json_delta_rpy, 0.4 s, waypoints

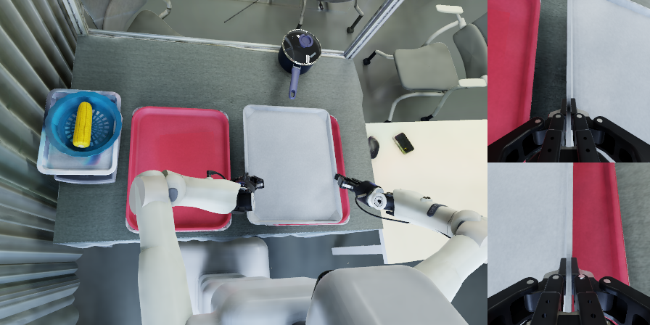R 400 -370 112, 58 28 -77, -1 -94 -35, 8. L 406 -25 111, 57 -28 -77, -1 -94 33, 8. Camera 151 201 1140, 28 -20 -94, -5 -98 19

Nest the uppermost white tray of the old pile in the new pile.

{"right": {"position": {"x": 0.1, "y": -44.5, "z": -6.7}, "rotation": {"roll": -0.3, "pitch": -0.2, "yaw": 0.0}, "grip": 0.00}, "left": {"position": {"x": -1.2, "y": -44.7, "z": -6.1}, "rotation": {"roll": -0.5, "pitch": 0.0, "yaw": -0.3}, "grip": 0.00}}
